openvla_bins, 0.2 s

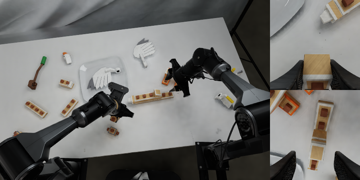R 155 -24 780, -35 38 86, 29 92 -28, 51. L -73 81 776, 12 17 98, 92 35 -18, 31. Camera 840, -6 -40 -92

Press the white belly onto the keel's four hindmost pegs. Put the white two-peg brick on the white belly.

128 128 128 128 128 128 133 131 125 127 125 129 111 0
